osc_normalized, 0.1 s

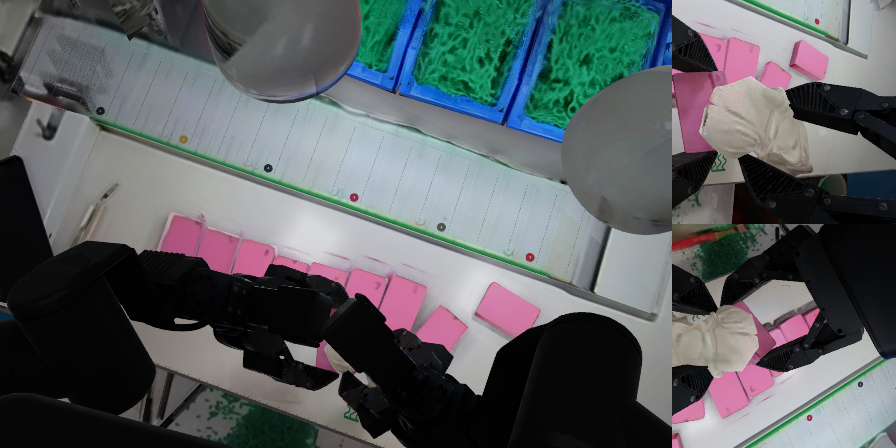R 233 -103 123, 17 35 -92, 90 -44 0, 46. L 241 -57 73, 6 -63 -77, -100 -10 0, 70. Camera 173 -80 998, 20 7 -98, 33 -94 0

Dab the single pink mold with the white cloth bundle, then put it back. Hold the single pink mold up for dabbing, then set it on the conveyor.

[0.000, 0.000, -0.012, 0.000, 0.000, 0.000, 0.36, 0.000, 0.000, 0.000, 0.000, 0.000, 0.000, 0.45]
